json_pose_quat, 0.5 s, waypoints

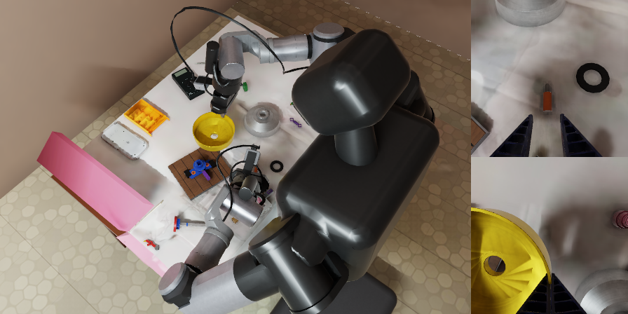R 476 -160 111, 16 9 -98, 23 -97 -6, 3. L 280 -80 44, 29 -71 -65, -93 -37 0, 30. Camera -42 415 1153, 32 -39 -86, -78 -62 -1
{"right": {"position": [0.476, -0.160, 0.111], "rotation": [0.038, -0.989, -0.111, -0.086], "gripper": 0.003}, "left": {"position": [0.280, -0.080, 0.044], "rotation": [0.234, 0.752, -0.508, 0.350], "gripper": 0.030}}

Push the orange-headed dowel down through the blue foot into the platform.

{"right": {"position": [0.483, -0.200, 0.111], "rotation": [0.038, -0.990, -0.106, -0.085], "gripper": 0.000}, "left": {"position": [0.280, -0.080, 0.045], "gripper": 0.029}}
